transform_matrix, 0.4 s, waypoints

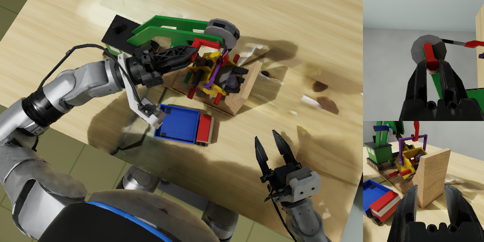R 259 -124 142, 70 71 -2, 71 -70 3, 34. L 310 72 258, 64 -76 12, 4 -12 -99, 15. Camera 107 -5 712, 19 9 -98, 43 -90 0
right matrix: -0.007 0.710 0.704 0.259 0.036 -0.703 0.710 -0.124 0.999 0.030 -0.020 0.142; gripper: 0.034
left matrix: -0.766 0.041 0.642 0.310 -0.641 -0.125 -0.757 0.072 0.049 -0.991 0.122 0.258; gripper: 0.015

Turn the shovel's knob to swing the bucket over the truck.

right matrix: -0.007 0.710 0.704 0.259 0.035 -0.703 0.710 -0.124 0.999 0.030 -0.020 0.142
left matrix: -0.775 -0.002 0.632 0.306 -0.629 -0.095 -0.771 0.040 0.062 -0.995 0.072 0.233; gripper: 0.000
